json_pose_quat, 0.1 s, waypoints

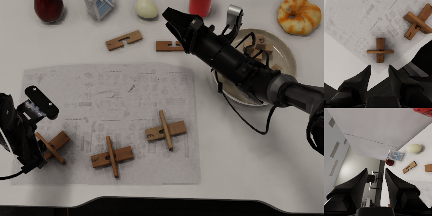R 456 18 196, 63 78 -1, 15 -14 -98, 43. L 202 298 88, 0 0 -100, -67 -74 0, 43. Camera -1 26 859, 37 0 -93, 4 -100 1
{"right": {"position": [0.456, 0.018, 0.196], "rotation": [0.634, -0.692, 0.168, -0.302], "gripper": 0.043}, "left": {"position": [0.202, 0.298, 0.088], "rotation": [0.001, -0.933, 0.359, 0.002], "gripper": 0.043}}

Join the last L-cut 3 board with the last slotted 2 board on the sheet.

{"right": {"rotation": [0.633, -0.693, 0.168, -0.302]}, "left": {"position": [0.200, 0.296, 0.115], "rotation": [-0.001, -0.933, 0.361, 0.001]}}
